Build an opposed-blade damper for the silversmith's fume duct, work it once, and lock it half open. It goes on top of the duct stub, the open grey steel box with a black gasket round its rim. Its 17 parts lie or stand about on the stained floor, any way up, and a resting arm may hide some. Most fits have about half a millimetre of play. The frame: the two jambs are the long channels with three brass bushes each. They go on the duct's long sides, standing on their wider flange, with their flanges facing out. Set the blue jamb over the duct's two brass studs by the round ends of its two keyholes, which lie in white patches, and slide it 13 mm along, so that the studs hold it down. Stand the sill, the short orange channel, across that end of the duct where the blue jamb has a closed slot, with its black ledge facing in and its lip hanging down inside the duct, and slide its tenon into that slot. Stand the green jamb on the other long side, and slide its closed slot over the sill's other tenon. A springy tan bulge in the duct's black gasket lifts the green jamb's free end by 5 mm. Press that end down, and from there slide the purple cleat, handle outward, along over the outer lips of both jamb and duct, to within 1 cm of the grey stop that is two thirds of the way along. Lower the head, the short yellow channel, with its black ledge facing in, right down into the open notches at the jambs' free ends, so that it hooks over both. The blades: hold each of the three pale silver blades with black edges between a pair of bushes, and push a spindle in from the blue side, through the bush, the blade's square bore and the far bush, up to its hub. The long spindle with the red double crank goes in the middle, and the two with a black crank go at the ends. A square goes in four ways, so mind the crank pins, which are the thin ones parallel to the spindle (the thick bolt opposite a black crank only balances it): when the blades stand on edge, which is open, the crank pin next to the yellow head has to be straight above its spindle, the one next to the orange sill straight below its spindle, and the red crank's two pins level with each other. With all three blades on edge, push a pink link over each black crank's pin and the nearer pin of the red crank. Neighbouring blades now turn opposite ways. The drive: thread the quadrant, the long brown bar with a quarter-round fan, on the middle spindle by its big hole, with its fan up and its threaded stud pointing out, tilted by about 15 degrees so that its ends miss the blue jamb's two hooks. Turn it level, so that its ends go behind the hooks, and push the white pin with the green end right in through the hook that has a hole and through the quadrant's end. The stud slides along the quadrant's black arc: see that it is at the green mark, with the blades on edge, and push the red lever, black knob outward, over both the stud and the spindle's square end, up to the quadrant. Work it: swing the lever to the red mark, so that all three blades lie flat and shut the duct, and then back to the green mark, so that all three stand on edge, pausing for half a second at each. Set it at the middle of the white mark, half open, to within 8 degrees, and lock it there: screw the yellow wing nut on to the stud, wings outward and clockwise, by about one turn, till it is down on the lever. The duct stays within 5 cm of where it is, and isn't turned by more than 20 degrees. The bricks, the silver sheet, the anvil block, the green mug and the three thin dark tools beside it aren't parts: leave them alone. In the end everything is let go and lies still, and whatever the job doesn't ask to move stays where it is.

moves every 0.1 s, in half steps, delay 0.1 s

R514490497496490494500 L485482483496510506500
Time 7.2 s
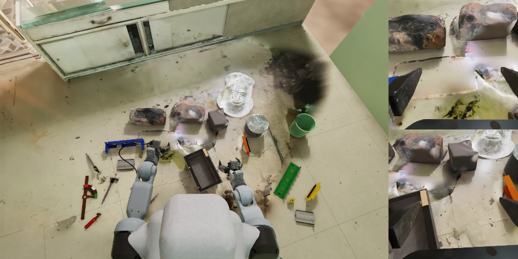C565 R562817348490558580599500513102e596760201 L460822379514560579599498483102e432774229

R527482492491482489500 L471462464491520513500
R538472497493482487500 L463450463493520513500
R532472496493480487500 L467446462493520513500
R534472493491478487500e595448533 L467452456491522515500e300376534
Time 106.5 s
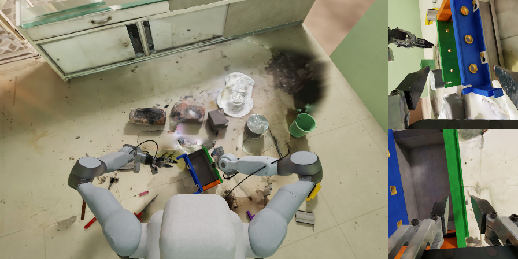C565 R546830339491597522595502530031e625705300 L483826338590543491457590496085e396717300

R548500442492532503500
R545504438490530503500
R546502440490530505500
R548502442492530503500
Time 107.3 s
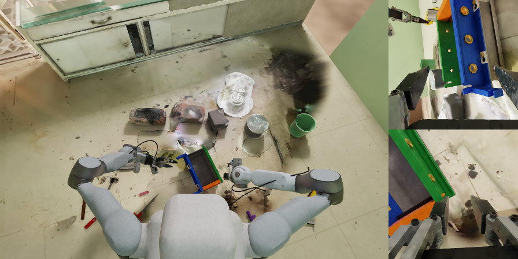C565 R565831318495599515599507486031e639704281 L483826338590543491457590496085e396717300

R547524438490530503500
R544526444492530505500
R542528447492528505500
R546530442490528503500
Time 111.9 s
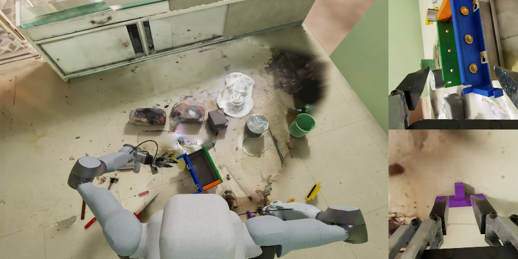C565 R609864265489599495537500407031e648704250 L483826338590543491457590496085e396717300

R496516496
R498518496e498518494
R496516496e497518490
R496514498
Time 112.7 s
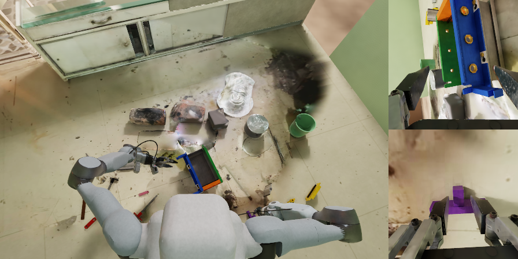C565 R609869265488599494538499407031e647710250 L483826338590543491457590496085e396717300

R494514500
R494514498e497516488
R494514498e497516484
R494514498
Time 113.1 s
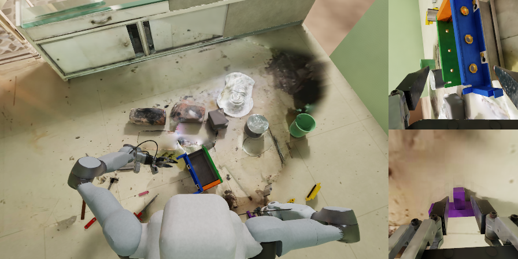C565 R609871264488599494538499407031e646712250 L483826338590543491457590496085e396717300

R494514500
R496514500
R496510502
R494504502
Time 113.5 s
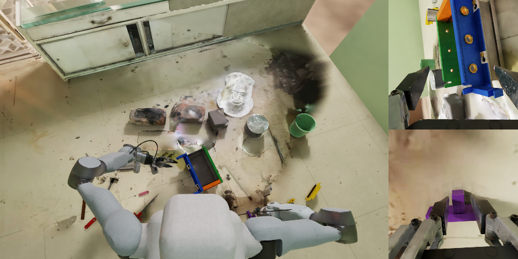C565 R608874264488599494538499407031e646714249 L483826338590543491457590496085e396717300

R494502502
R494502500
R494502500
R496500502
R496500500
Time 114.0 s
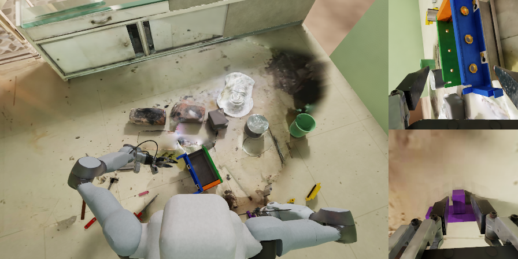C565 R608874264488599494538499407031e646714250 L483826338590543491457590496085e396717300

R498500500500498500474
R498500500500498500474
R498500500500500500482
R498500498500500500490
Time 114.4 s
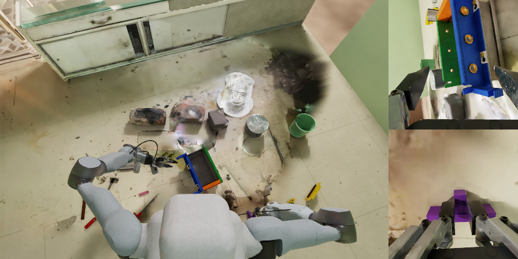C565 R608874265488599495538500408016e646714250 L483826338590543491457590496085e396717300

R500500498500500500490
R500500498500500500490
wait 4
R500490500
R500480500
R504460502
R504446504
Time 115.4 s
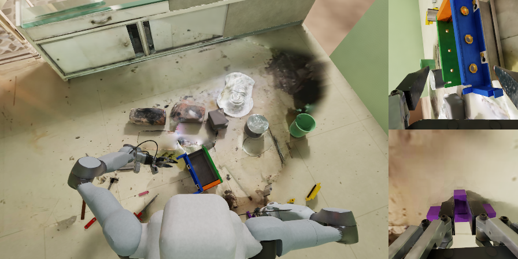C565 R608870264488599494538499408016e647710248 L483826338590543491457590496085e396717300

R500436506
R496434506
R497458508
R496484506
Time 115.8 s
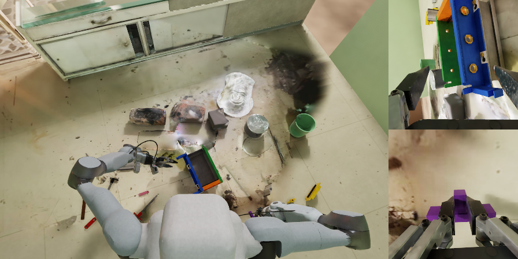C565 R608859264488599494538499408016e648703246 L483826338590543491457590496085e396717300

R498498506
R504498506
R504498506
R504500506
R502500504
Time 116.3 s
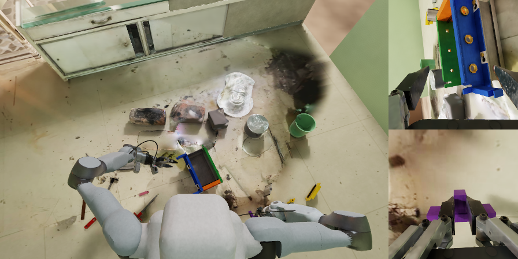C565 R607859264488599494538499408016e648701245 L483826338590543491457590496085e396717300

hold
hold
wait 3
R486492523 L500500500500500500460
R472484548502500500490 L500500500500500500460
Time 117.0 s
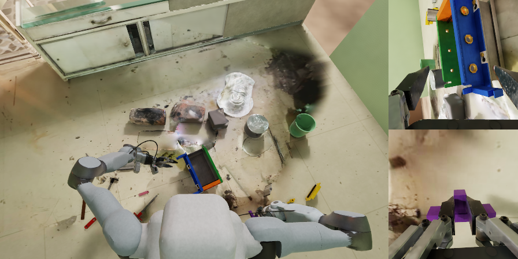C565 R608858265489599494538498408016e648702246 L483826338590543491457590496076e396717300

R457480568 L500500500500500500460
R455480564 L500500500500500500460e511492515
R457482564504498502490 L500500500500500500460e514490519
R457482566 L498500498500502500468
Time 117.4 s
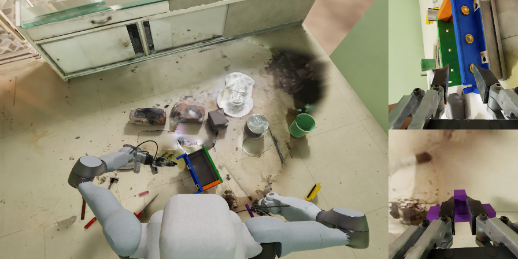C565 R600855278489599496538501408016e648704248 L484826338590543491457590496016e397716301

R459482561 L498500500500500500484
R459480563502500502490
R459480563504500502490e494526504
R459480563e494530504 Le516490519
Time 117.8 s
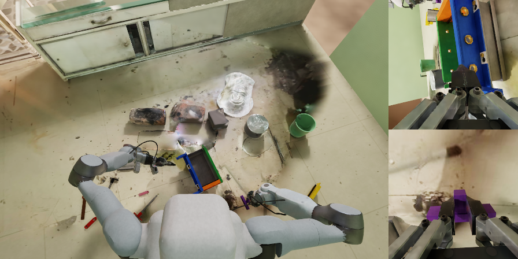C565 R594851290489599497539502408016e647708251 L483826337590543491457590496000e398715303

R458482559 Le516488521
R458482559502500502490
R461480563
R461480563504500502490
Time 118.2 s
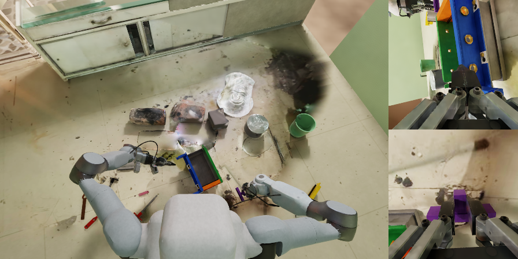C565 R586847301488599498539503408016e645714253 L484826338590543491457590496000e399714304

R461482565e487540511
R463482561e485544509 Le513492515
R461482561504502502490 Le515492517
R463482561
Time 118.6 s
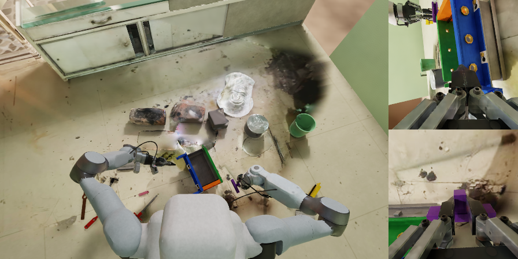C565 R579843314488599500539505408016e642721258 L483826338590543491457590496000e400713305

R463482561
R463482565e473548518
R463482565504500502490e471554514
R461482561 Le515494515
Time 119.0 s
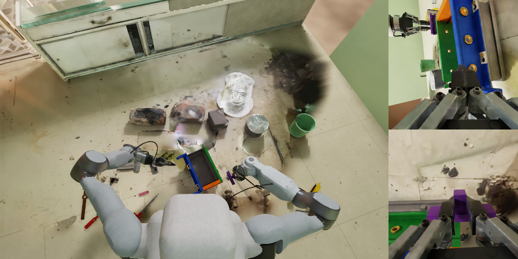C565 R572839326488599502539507408016e638728263 L483826337590543491456590496000e401713306

R462482557 Le515492515
R463480563502500502490
R463480565e462544527 L523496514500494504500
R465482563504500500490e460546525 L546492529501486508500
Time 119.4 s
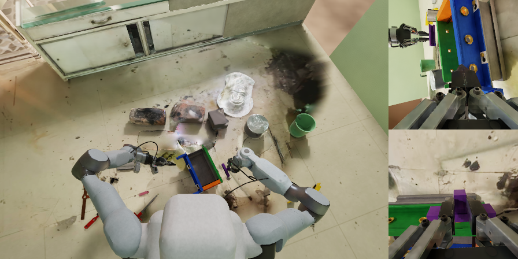C565 R565835338487599503540507409016e632735269 L484827339589545492455589495000e402711308

R460484559 L565482535503484508500
R462484559 L565482531503484508500
R463482565504500502490 L564484529501484510500
R463484563 L564488529501486510500
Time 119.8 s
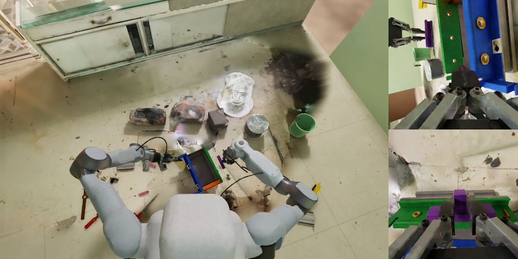C565 R557832350486599505539510409016e624741277 L496824346586551504449586490000e402707309

R464488559 L566488529501486508500
R463488561e453518544 L564492529501484510500
R464492559502500500490e453516544 L564494529501484510500
R463492561 L566494529503486510500
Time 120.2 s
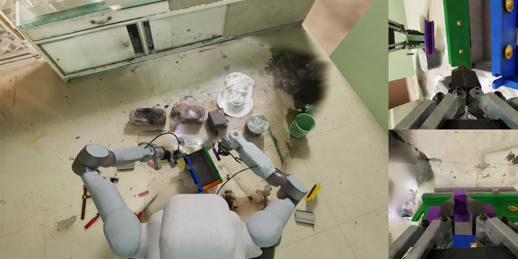C565 R550829362486599506540511409016e615744286 L509823354581557514445582485000e406705312

R465494563 L562498529503486510500
R463498561502500500490 L562500529501484510500
R465500561 L560502527501484510500
R465502561 L558502524501486510500
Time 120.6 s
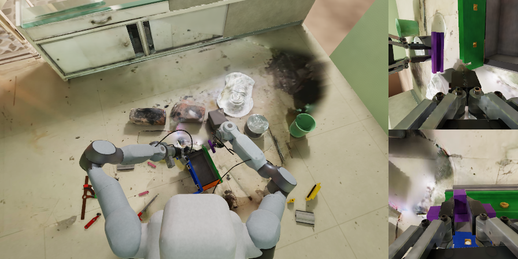C565 R543828375486599507539512409016e606744295 L521822361574562524441578480000e412706316

R465506563502500500490 L550508520501488510500
R465510561 L544510519501490508500
R466524555502500500490 L533518515501492508500
R468532555 L523524516500492506500
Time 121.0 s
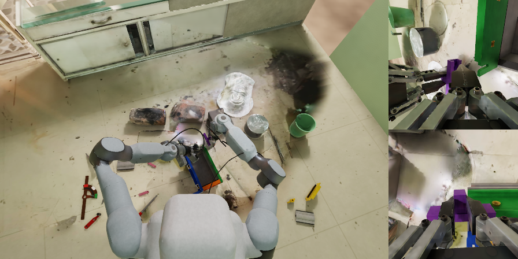C565 R535829387485598509540514409016e594744303 L530823365569566530438575476000e419708320

R479548540 L511530507500494504500e520524504
R486556531 L500536502
R493560519 L496536498
R495556512500502498490 L498530500
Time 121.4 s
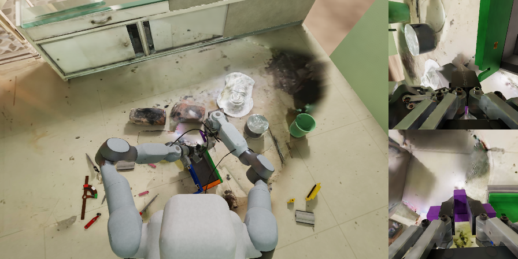C565 R531839394485598509540514409016e584744308 L532829366567567532438574474000e422712320

R497548508 L496526500
R496544504 L496524498
R498540500 L496524498
R500536498 L498522498
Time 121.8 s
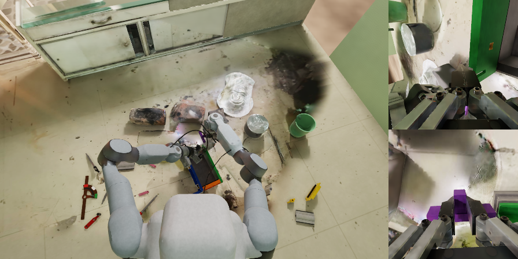C565 R530847396486599510539515409016e578744309 L532832366567567532438574474000e424714320

R500522498 L496516498
R498520494 L496510498
R496520496 L498506498
R496518494 L498506498
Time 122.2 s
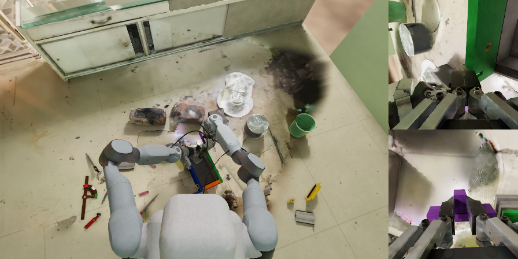C565 R531851396486599510539515409016e575745309 L532834366567567532438574474000e424715320

R497516492
R495516492
R493514490
R493514490498498498490
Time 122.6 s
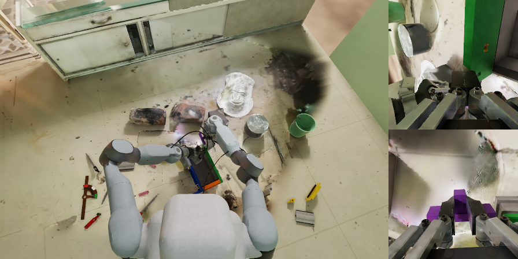C565 R531853395486599509539514409016e574745309 L532834366567567532438574474000e425715321

R491514491
R492508495
R498504498
R498504498
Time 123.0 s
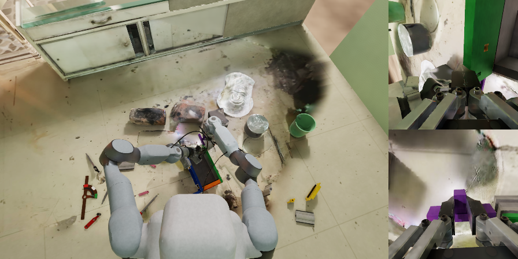C565 R530854394487599509539513409016e573746309 L532834366567567532438574474000e425715321

R498504498
R496502498
R496502498
R496502498
R496502498
hold
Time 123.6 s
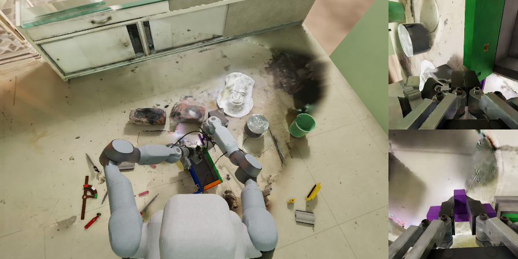C565 R530855394487599509540513409016e573746309 L532834366567567532438574474000e425715321

hold
hold
hold
R502500496498500500508 L500506498498500500508
R505500490496500498500 L502512498
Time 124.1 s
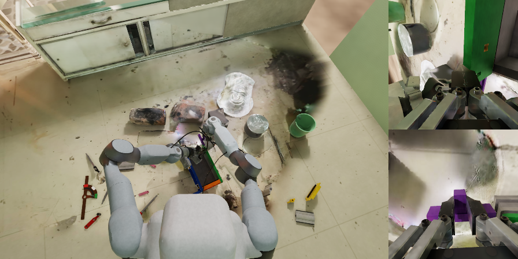C565 R530855393487599508540513409016e573746309 L532834366567567532438574474000e425715321

R505498492 L502512498
R502498498 L500510496498502498500
L500510496
L498514496
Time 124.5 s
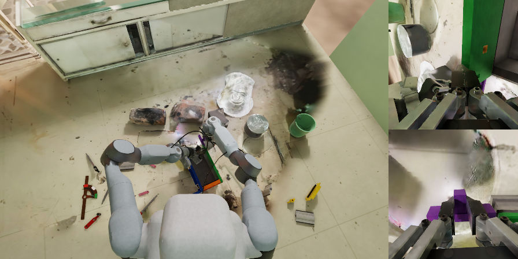C565 R530855392488599507540511409016e573746309 L532836367567567531438574474000e426716321

L498514494
L498512494
L495514492
L495512492
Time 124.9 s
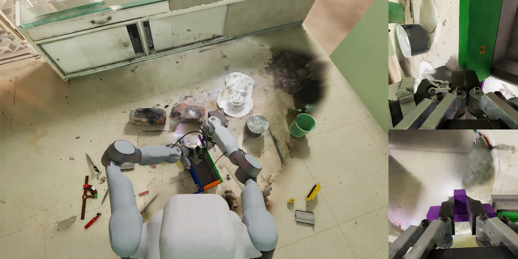C565 R530855392488599507540511409016e573746309 L532837366568567531439575474000e426717320

L497510492
L497508492
L497508492
L497508492
L497508492
L497508492
L498506494
L498504496
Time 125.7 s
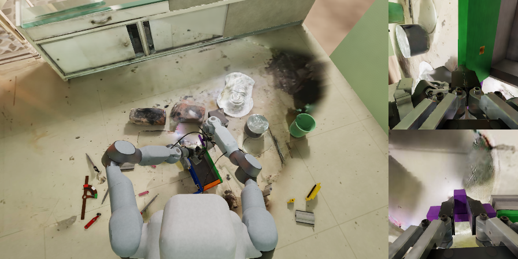C565 R530855392488599507540511409016e573746309 L532838366568567531438574474000e426718320

L498504496
R504500494498500498500 L498506494
R505502488 L498506494
R505502488496498498500 L498506494
R503504484494498498500 L498506494
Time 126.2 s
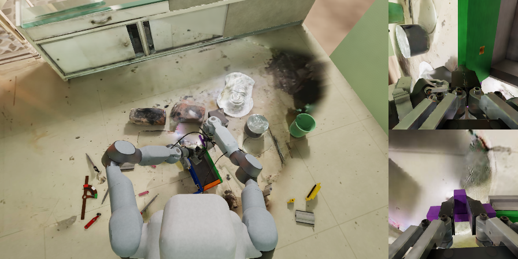C565 R531855391488599505540509409016e573746309 L532838366568567531438574474000e426718320

R505504484494500496500 L498506494
R500500500500500500500 L500500500
R500500500500500500500
L500498500
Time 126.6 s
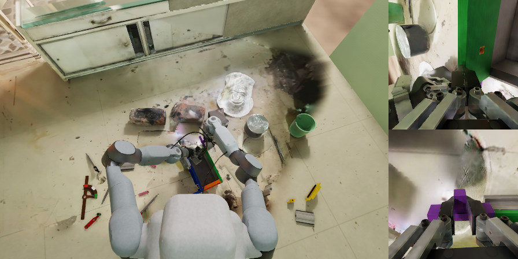C565 R532855390489599504540508409016e573746309 L532838366568567531438574474000e426718320

R502500496 L500496500
hold
R496502504502500500500 L498500498
R493502509504500502500 L496502498
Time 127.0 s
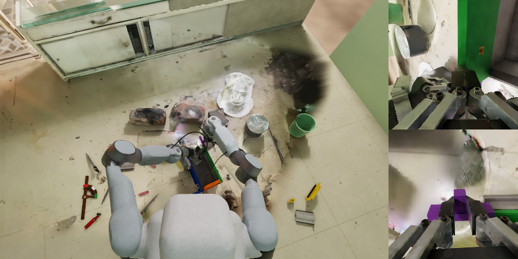C565 R532855390489599503540507409016e573745309 L532838366567567531438574474000e426718320

R493502511 L496504496
R494502504 L496502498
R496502502 L496502498
R496502500 L496502498
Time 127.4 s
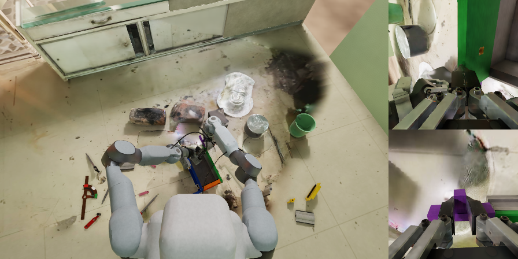C565 R531855391489599505540509409016e572745309 L532838366568567531438574474000e426718320

R496502500 L496502498
R496502498 L496502498
R496502498 L496502498
R496502498 L496502498
R496500498 L496502498
L496502498
L496502498
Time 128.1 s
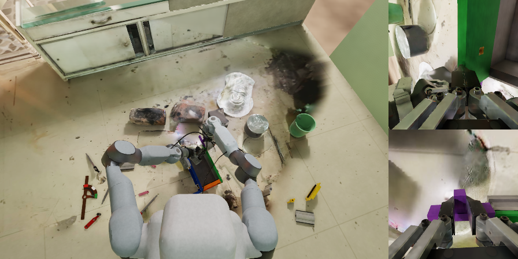C565 R531855391489599505540509409016e572746309 L532838366568567531438574474000e426718320

L496502498
L496502498
R504502494 L496502498
R505502490498500498500 L496502498
R509504485494500496500 L496502498
R513506481492500497500 L496502498
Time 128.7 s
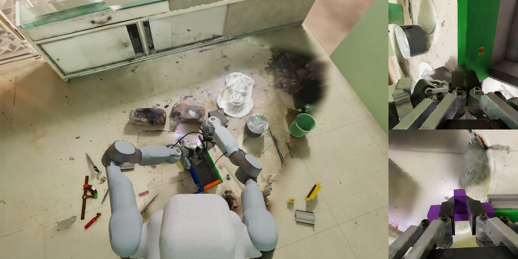C565 R531855391489599505540509409016e573746309 L532838366568567531438574474000e426718320

R500500500500500500500 L500500500
R500500500500500500500
hold
R504500496
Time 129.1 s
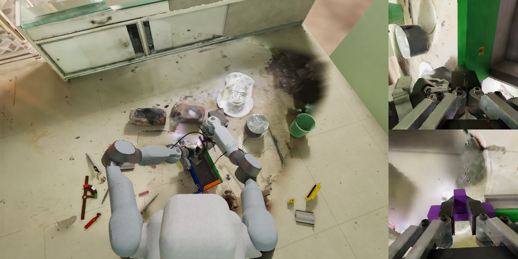C565 R532855389490599503540507408016e572746309 L532838366568567531438574474000e426718320

hold
R498500504502498502500 L498502498
R495500510504498502500 L496506496
R495500510506498502500 L496506496
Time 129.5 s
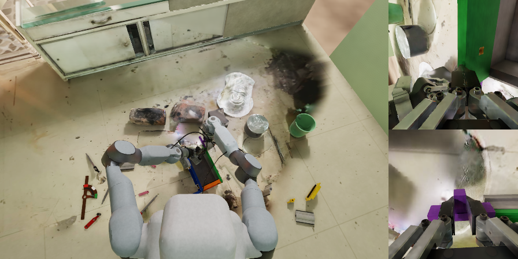C565 R531855390489599504540508409016e573746309 L532838366568567531438574474000e426718320

R498500506 L496506496
L496506496
L496506496
L496506496
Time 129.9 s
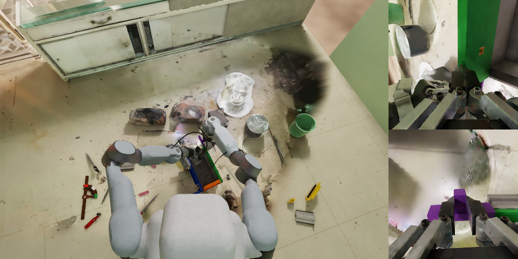C565 R531855391489599506541510409016e573746309 L532838366568567531438574474000e426718320

L496506496
L496506496
L496506496
L496506496
L496506496
R504502496498500500500 L496506496
R507502491496500498500 L496506496
R509502487494502498500 L496506496
R509504485494502496500 L496506496
R505504486 L496506496
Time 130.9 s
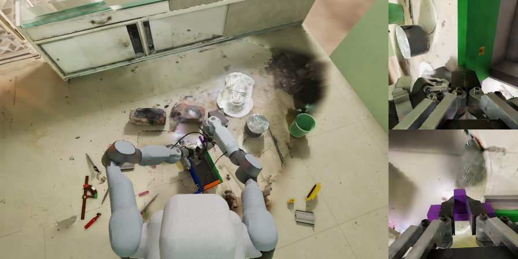C565 R532855389490599503540507409016e573746309 L532838366568567531438574474000e426718320

R505504486496500498500 L496506496
R505506486494500498500 L496506496
R505506484494500496500 L496506496
R507506481494500496500 L496506496
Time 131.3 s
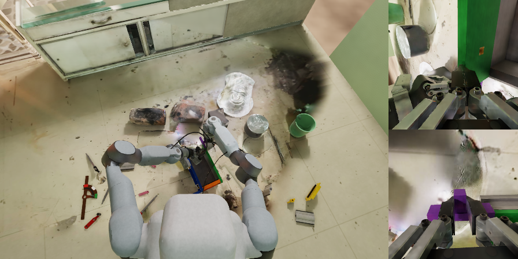C565 R533855387491600500540504409016e573746309 L532838366568567531438574474000e426718320

R505504484494500498500 L496506496
R505504484494500498500 L496506496
R505504484 L496506496
R501504492 L496506496
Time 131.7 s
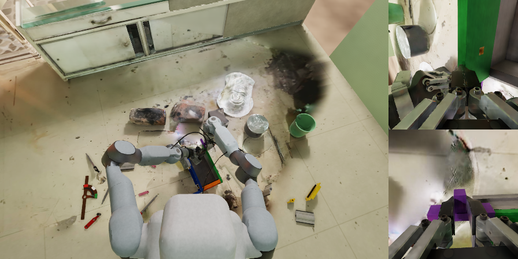C565 R534856385492600497540501409016e573746309 L532838366568567531438574474000e426718320

R500504494 L496506496
R500504496 L496506496
R500502496 L496506496
R500502496 L496506496
R500504496 L496506496
R500502496 L496506496
R500502496 L496506496
R500502498 L496506496
L496506496
L496506496
R501502492 L496506496
R505502488 L496506496
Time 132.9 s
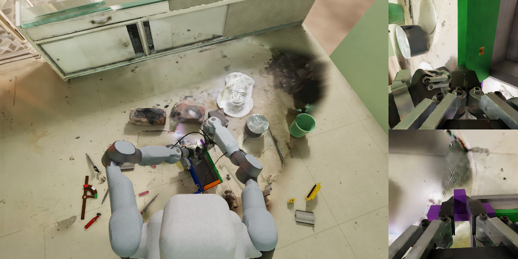C565 R534856384492600497540501409016e574746308 L532838366568567531438574474000e426718320

R505502486 L496506496
R507502485498500498509 L496506496
R507500483 L496506496
R507500487 L496506496
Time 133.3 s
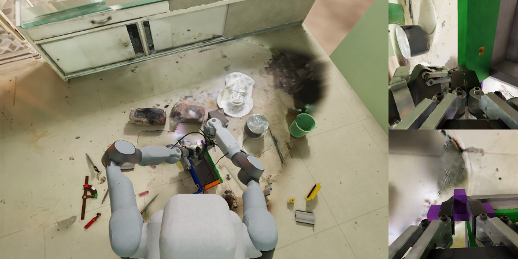C565 R535856381493600496540499409016e577747307 L532838366568567531438574474000e426718320

R505498490 L496506496
R505498490 L496506496
R503498492 L496506496
R503496492 L496506496
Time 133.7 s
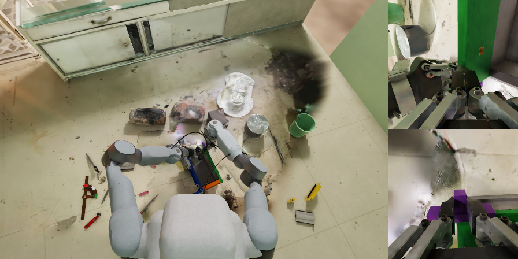C565 R536857379493600496540499409016e580748305 L532838366568567531438574474000e426718320

R505496490 L496506496
R503496492 L496506496
R503496492 L496506496
R505496492 L496506496
